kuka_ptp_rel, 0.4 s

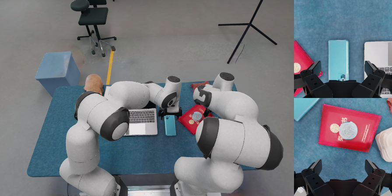R joints -15 -11 -5 -149 -2 138 -113, 399 -397 191, -1 0 -100, 75 -66 0, 85. L joints -26 20 -18 -118 -2 129 93, 381 -152 137, -19 1 -98, 1 100 1, 85. Camera -157 -23 1164, 57 1 -82, -2 -100 -2

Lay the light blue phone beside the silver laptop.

R: GRIP(85.0)
L: PTP_REL {A1 0.56, A2 -3.69, A3 -0.60, A4 -1.59, A5 -1.18, A6 -1.93, A7 0.44}
L: GRIP(85.0)
